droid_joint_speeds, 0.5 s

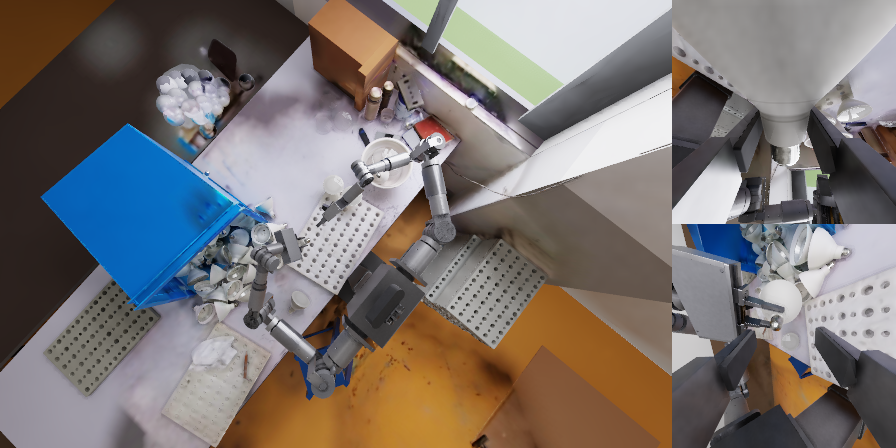R joints -2 49 21 -105 110 53 66, 431 -87 345, 15 83 -53, 0 -54 -84, 48. L joints -4 90 -29 -69 -106 97 -135, 441 36 285, -24 -45 -86, 87 -50 1, 32. Camera 288 -30 1511, 7 -8 -99, -76 -65 0

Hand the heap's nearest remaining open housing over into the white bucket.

[0.00, 0.00, 0.00, 0.00, 0.00, 0.00, 0.00, 0.40, -0.06, 0.14, 0.04, 0.16, -0.04, -0.14, -0.55, 1.00]
